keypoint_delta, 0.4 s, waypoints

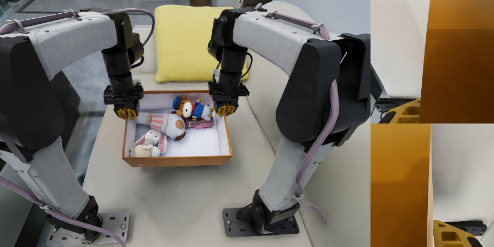R 125 409 335, 0 97 -25, 100 1 5, 3. L -155 412 319, 1 97 -26, 100 0 6, 3. Camera 556, 2 81 58, 100 -2 0

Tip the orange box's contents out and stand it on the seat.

R498446495502506584493506584 L499449498492508581501508582
